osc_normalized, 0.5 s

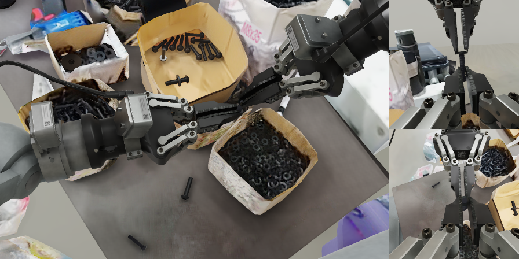R 312 -48 273, 11 68 -73, 99 -16 1, 10. L 314 -36 243, -15 -99 6, -99 15 0, 5. Camera 68 187 860, 35 -24 -90, -38 -92 10

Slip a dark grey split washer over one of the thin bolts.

[0.000, 0.008, -0.005, -0.156, 0.016, 0.000, 1.00, -0.005, -0.001, 0.006, -0.004, -0.001, -0.004, 1.00]
